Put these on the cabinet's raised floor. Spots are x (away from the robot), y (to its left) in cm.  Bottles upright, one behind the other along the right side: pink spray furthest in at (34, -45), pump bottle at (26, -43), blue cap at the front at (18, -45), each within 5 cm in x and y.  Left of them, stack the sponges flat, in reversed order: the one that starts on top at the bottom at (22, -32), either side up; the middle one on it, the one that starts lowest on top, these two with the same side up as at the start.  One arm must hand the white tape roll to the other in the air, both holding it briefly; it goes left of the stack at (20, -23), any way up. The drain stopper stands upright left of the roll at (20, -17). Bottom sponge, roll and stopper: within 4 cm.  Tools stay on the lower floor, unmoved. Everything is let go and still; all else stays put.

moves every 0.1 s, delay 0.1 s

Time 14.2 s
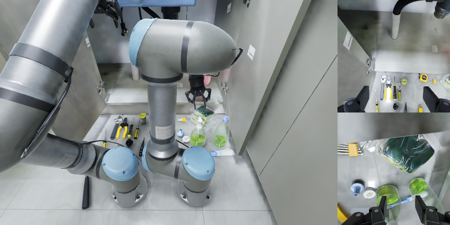C541 R541649427515587453598481496050 L438545429499588547600500502088

R485491446480493512500
R488491457484495510500
R491492468488496508500
R495495480493498505500
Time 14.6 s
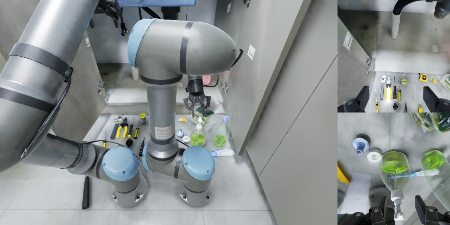C541 R536646408508575434600496508050 L438545429499588547600500502088

R498498491497499502500
R499500497
hold
hold
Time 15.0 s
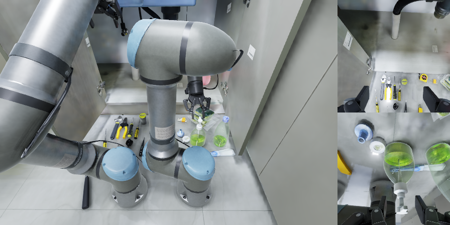C541 R535645405507572431600500509050 L438545429499588547600500502088

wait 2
R501504496499499501500
R502507493499498501500
R502510491500497500500
R502510491500497500500
R502510490
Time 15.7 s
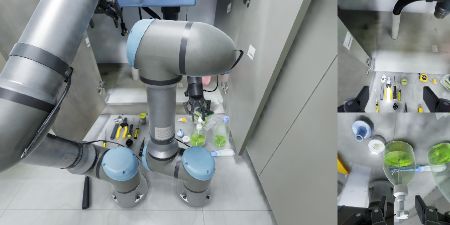C541 R536648402508572431599500512050 L438545429499588547600500502088

R502510490499497501500
R502510490
R502510491500497500500
R502508493
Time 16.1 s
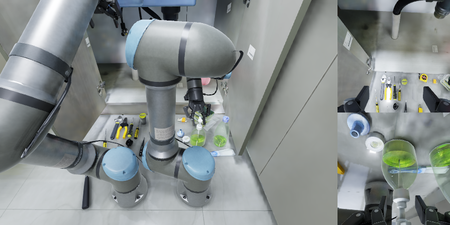C541 R536652399510572431599501515050 L438545429499588547600500502088

R502506495
R501503497500500500460
R500501498500500500460
R500500500500500500460
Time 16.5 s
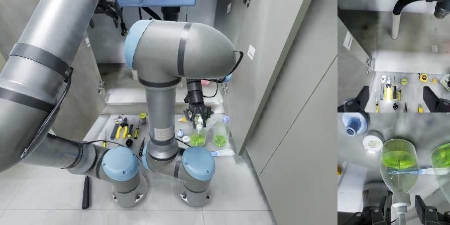C541 R537653397511572431599500516034 L438545429499588547600500502088

R500500500500500500466
R500500500500500500471
R500500500500500500471
R500500500500500500471
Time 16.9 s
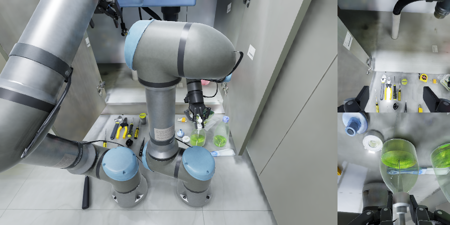C541 R537653397511572431599500516029 L438545429499588547600500502088

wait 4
R500494500
R500488500
R501466501500492500490
R502449501500484500490
R508442512500477500490
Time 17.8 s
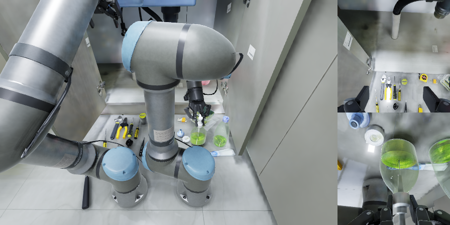C541 R537646397514572432598500521029 L438545429499588547600500502088

R513449522500478500490
R520457536500478500490
R523461541500478500490
R526464546500478501490
